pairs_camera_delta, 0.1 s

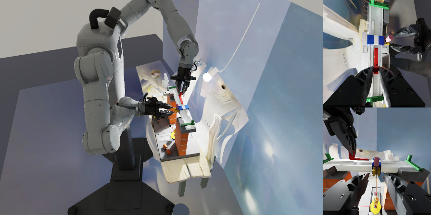R 52 17 1126, 95 3 30, 20 67 -71, 38. L 111 -84 1171, -12 87 47, -97 1 -26, 11. Camera 1058, 0 -73 -69

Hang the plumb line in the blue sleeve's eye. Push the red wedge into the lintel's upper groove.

R: position x=+17 y=-1 z=+4 rotation rx=+0.0 ry=+0.2 rz=-0.2 grip=+1 | L: position x=+1 y=+12 z=+6 rotation rx=+0.1 ry=+0.2 rz=+0.1 grip=-11
